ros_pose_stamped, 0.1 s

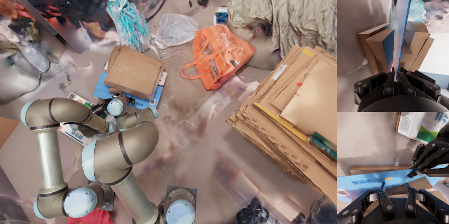R 586 188 138, 48 15 -87, 19 95 27, 64. L 565 251 127, 68 -70 -22, 17 -14 97, 6. Camera 241 -193 1255, 23 8 -97, 10 -99 -6
right_pose: {position: {x: 0.5856, y: 0.1885, z: 0.1377}, orientation: {x: 0.125, y: 0.958, z: 0.109, w: 0.235}}
right_gripper: {position: 0.0640}
left_pose: {position: {x: 0.5652, y: 0.2506, z: 0.1273}, orientation: {x: 0.721, y: 0.304, z: 0.228, w: 0.579}}
left_gripper: {position: 0.0057}

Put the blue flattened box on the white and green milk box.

right_pose: {position: {x: 0.5865, y: 0.1886, z: 0.1397}, orientation: {x: 0.126, y: 0.957, z: 0.110, w: 0.237}}
right_gripper: {position: 0.0645}
left_pose: {position: {x: 0.5650, y: 0.2506, z: 0.1280}, orientation: {x: 0.721, y: 0.304, z: 0.228, w: 0.580}}
left_gripper: {position: 0.0000}
